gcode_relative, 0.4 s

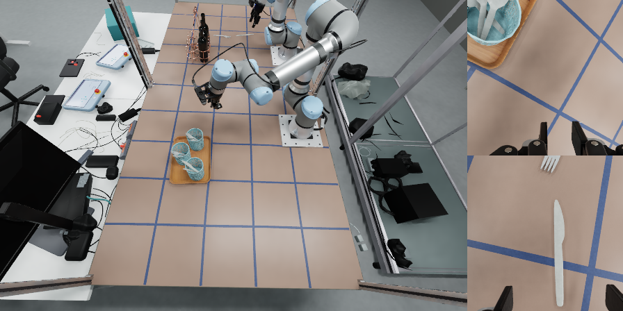R 284 -678 88, 34 7 -94, 22 -97 0, 88. L 547 386 238, 22 -31 -93, 51 -77 38, 27. Camera 449 1137 1026, -3 -49 -87, -100 -1 4

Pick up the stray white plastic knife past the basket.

T1 G91 G1 X0.6 Y-6.0 Z-49.1
T2 G91 G1 X0.0 Y0.0 Z0.0 A0.0 B0.0 C0.0 S26.6
